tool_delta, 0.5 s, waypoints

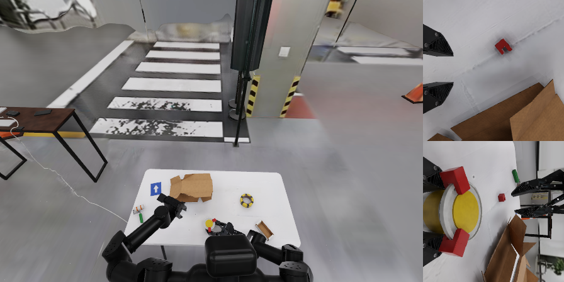R 5 1280 435, -85 31 42, 44 -1 90, 58. L -177 1216 497, 13 98 16, 47 -20 86, 40. Camera 1299, 1 71 70, 100 -2 0

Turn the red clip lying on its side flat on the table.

R500500500500500500487 L552484503507491458501
